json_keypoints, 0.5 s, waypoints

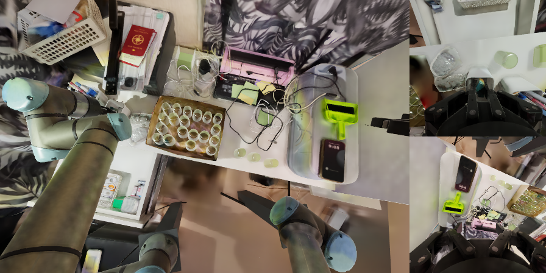R 373 -365 401, 46 2 -89, 1 100 3, 88. L 604 441 83, 23 -11 -97, 44 90 0, 23. Camera 324 127 722, 19 -11 -98, -14 -99 8
{"right": {"points": [317.9, -367.7, 508.0, 372.0, -418.6, 399.5, 373.3, -311.1, 403.0]}, "left": {"points": [576.8, 454.2, 199.3, 614.0, 460.1, 83.4, 594.8, 421.4, 83.3]}}

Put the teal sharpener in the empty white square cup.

{"left": {"points": [582.1, 451.5, 175.6, 622.7, 463.7, 59.6, 596.4, 411.8, 59.5]}}
